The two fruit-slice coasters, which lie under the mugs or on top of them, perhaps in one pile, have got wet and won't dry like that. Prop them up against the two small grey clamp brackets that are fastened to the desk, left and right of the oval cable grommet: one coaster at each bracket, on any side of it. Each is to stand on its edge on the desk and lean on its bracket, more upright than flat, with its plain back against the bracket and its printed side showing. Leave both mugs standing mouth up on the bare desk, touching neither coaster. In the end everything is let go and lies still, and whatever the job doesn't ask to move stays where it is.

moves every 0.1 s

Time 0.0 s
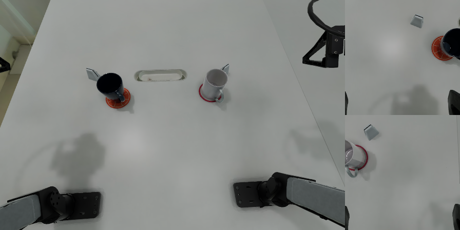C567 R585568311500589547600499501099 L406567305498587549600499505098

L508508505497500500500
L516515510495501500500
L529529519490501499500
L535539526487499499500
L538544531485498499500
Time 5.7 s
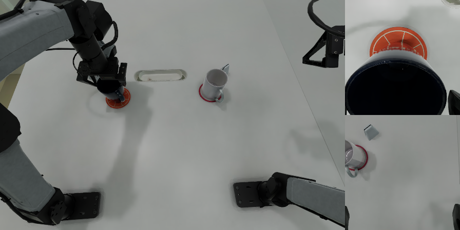C567 R585568311500589547600499501099 L448620330501600500600499499098

L499504498
hold
hold
hold
L499500500500500500495
L499499500500500500495
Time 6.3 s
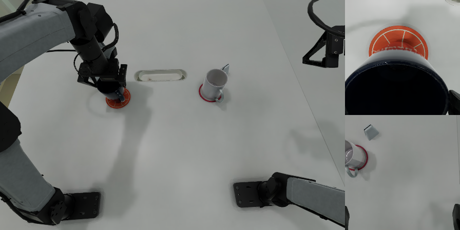C567 R585568311500589547600499501099 L448621330501600499600499499096

L500499500500500500490
L500499500500500500490
L500499500500500500490
L500499500500500500490
L499499500500500500495
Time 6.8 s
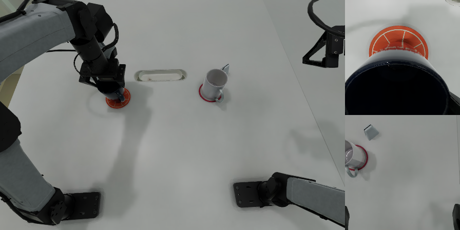C567 R585568311500589547600499501099 L448621330500600499600500499087

L499499500500500500495
L500492500500500500495
L500484500500500500505
L500472495
L501461489500501500500
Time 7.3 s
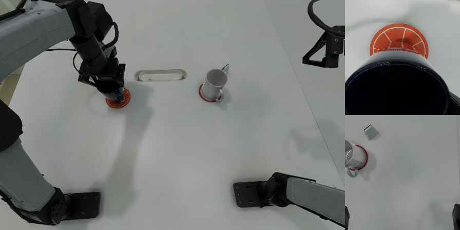C567 R585568311500589547600499501099 L448620329500600497600500499087

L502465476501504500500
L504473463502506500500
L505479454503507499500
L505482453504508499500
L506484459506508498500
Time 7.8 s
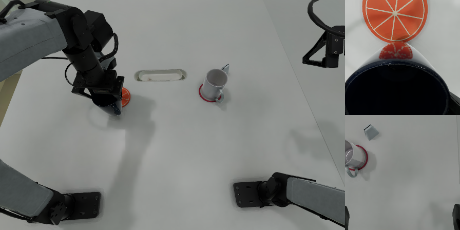C567 R585568311500589547600499501099 L449617313498600493600501493087

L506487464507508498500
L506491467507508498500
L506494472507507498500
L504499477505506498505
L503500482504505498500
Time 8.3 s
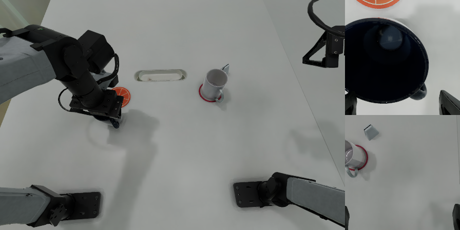C567 R585568311500589547600499501099 L450617299499600495599500484080

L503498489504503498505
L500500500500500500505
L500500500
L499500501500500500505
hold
